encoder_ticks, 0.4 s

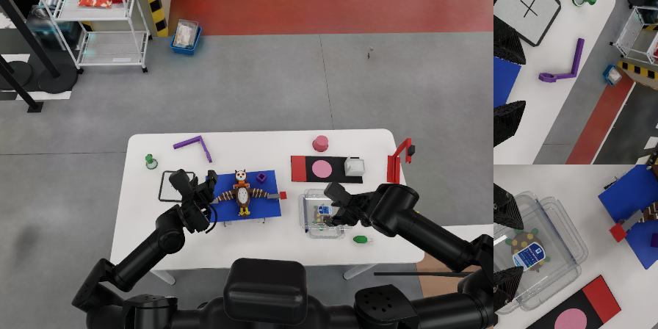R joints -56 -81 58 -133 -67 65 6, 382 -275 143, 31 23 -92, 80 -59 12, 48. L joints -19 47 -33 -130 93 9 72, 511 176 199, 80 0 -59, 28 -88 37, 48. Camera 1 41 1280, 45 -2 -89, -3 -100 1
1416,1131,2712,538,1284,2789,2120,48,1831,2579,1671,573,3104,2153,2862,48

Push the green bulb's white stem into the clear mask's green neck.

1401,1086,2748,513,1480,2786,2332,49,1830,2670,1710,615,3132,2194,2764,48
